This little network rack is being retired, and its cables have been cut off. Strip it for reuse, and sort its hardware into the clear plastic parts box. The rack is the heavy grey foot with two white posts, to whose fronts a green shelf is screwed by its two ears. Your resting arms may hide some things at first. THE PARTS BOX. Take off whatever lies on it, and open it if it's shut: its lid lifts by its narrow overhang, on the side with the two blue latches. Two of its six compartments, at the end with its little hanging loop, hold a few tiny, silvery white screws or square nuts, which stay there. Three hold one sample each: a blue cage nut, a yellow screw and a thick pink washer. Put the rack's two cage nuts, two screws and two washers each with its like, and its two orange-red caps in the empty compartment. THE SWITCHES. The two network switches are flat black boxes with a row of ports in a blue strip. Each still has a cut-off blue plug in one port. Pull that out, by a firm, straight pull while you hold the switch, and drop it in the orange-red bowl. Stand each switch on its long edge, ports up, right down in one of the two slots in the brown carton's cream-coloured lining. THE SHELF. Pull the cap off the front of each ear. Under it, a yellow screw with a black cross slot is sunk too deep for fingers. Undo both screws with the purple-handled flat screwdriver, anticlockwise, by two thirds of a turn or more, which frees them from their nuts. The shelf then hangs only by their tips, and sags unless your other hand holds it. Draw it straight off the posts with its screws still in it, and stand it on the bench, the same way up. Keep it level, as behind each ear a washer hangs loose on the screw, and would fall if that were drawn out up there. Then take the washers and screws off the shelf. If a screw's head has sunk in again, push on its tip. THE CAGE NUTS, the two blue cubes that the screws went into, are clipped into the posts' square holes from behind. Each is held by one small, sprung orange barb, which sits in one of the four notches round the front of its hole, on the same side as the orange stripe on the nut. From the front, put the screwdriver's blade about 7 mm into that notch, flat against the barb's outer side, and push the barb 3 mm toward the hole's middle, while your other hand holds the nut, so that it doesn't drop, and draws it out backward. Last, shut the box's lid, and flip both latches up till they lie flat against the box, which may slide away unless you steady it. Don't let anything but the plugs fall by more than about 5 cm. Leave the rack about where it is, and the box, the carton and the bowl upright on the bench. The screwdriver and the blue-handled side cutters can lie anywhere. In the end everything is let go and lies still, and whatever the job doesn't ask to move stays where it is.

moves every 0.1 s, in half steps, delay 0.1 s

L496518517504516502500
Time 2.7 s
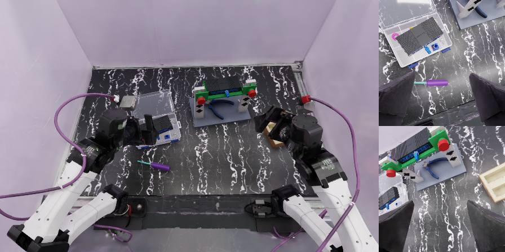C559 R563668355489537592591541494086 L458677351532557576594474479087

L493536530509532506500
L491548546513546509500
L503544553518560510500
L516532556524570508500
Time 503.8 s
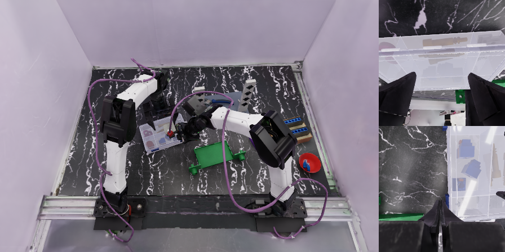C559 R487723361438577487469490594005 L466723382503599489596500529083

R510378470509500511514 L481388500523502492500
R526356462513500513531 L456360495535504488500
R543350456511500514520 L432344486544504484500
R560360448509500511532 L410350474547506484500
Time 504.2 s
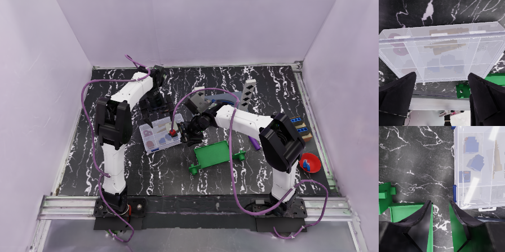C559 R491714357439578488469490595035 L463714382506600495595496530083

R573378440505500508519 L404364475550506485500
R556416453503500505513 L438406487536510489500
R536444470 L472442497525512494500
R514466484502498506500 L500470504514514496500
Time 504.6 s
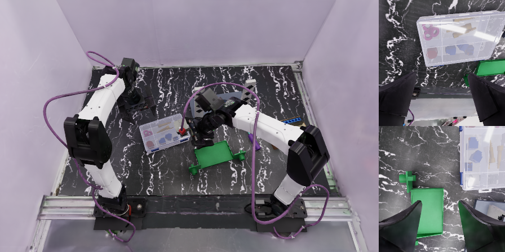C559 R499699351437577490469488594059 L448697377511598514594485532083

R504476491502498506500 L509484504510512496500
R500474493505498508500 L509484504508510497500
R497472495505500508500 L509484504508508497500
R497472495505500508500 L507484503508508497500
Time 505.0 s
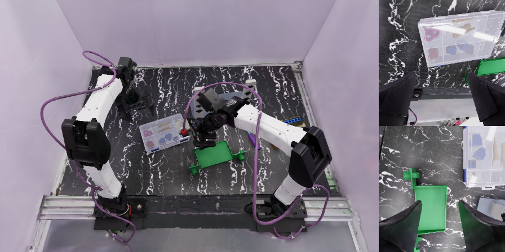C559 R501699349439578489469489594059 L448696378512598515594484529083

R493470497506500510500 L507484503508506497500
R493478500504500510500 L505484504506504498500
R493488500502498506500 L504484502506502498500
R493500500 L501486502
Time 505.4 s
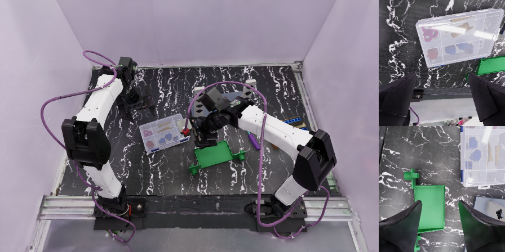C559 R501695349436576491469485594059 L448696378514598516595483526083

R496504500 L501486502
R496504500 L499490503
R497506502 L499496503
R498506501
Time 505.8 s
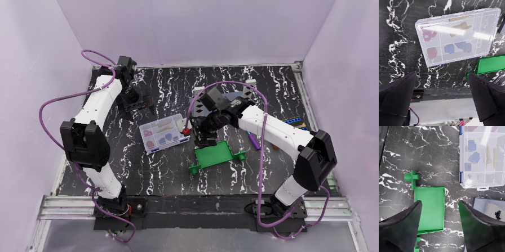C559 R501695349435575490469485594059 L449694377514597518595482525083

R498506501
R500506500
R500506500
R500504500
hold
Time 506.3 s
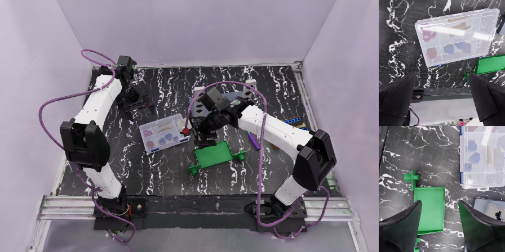C559 R500695349435576490469485594059 L449694378514597518595482525083

hold
hold
hold
hold
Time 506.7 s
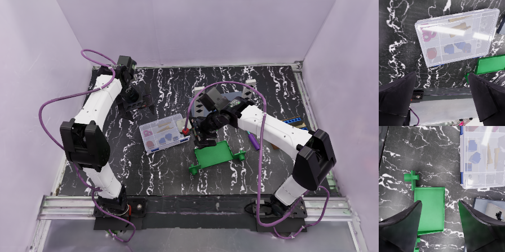C559 R500695349435576490469486594059 L449694378514597518595482525083

hold
hold
hold
hold
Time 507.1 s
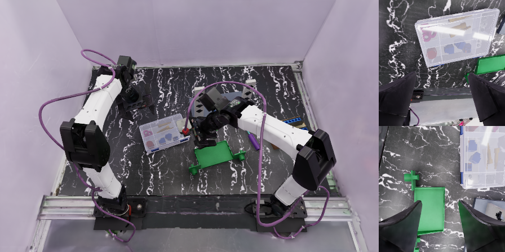C559 R500695349435576490469486594059 L449694378514597518595482525083

hold
hold
hold
hold
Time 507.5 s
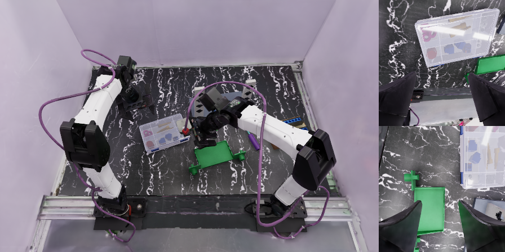C559 R500695349435576490469486594059 L449694378514597518595482525083

done
